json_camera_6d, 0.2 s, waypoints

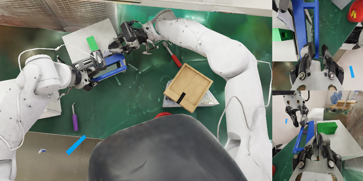R -101 -165 813, -92 38 6, -36 -91 19, 9. L -160 -45 803, 44 -1 90, 40 90 -19, 25. Camera 1038, 0 -21 -98
{"right": {"position": [-0.101, -0.165, 0.813], "rotation": [-0.128, -0.156, -0.979, -0.360, -0.913, 0.193], "gripper": 0.009}, "left": {"position": [-0.160, -0.045, 0.803], "rotation": [0.805, -0.443, -0.394, 0.402, 0.896, -0.186], "gripper": 0.025}}

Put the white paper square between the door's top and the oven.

{"right": {"position": [-0.102, -0.162, 0.813], "rotation": [-0.129, -0.156, -0.979, -0.369, -0.909, 0.193], "gripper": 0.014}, "left": {"position": [-0.173, -0.047, 0.783], "rotation": [0.808, -0.442, -0.390, 0.407, 0.897, -0.173], "gripper": 0.024}}
